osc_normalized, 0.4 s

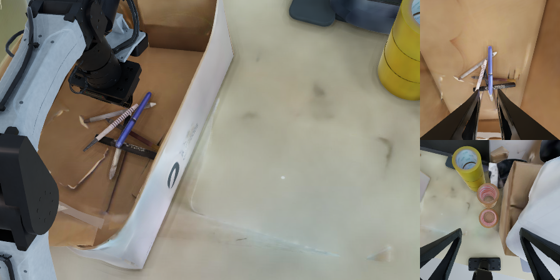R 274 -352 310, 50 1 -87, 0 -100 -1, 98. L 419 262 106, 4 0 -100, -31 -95 -1, 30. Camera 0 -1 855, 41 12 -90, 5 -99 -11

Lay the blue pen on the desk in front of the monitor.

[0.000, 0.000, 0.000, 0.000, 0.000, 0.000, -1.00, -0.012, 0.014, -0.002, 0.008, -0.003, 0.011, 0.40]
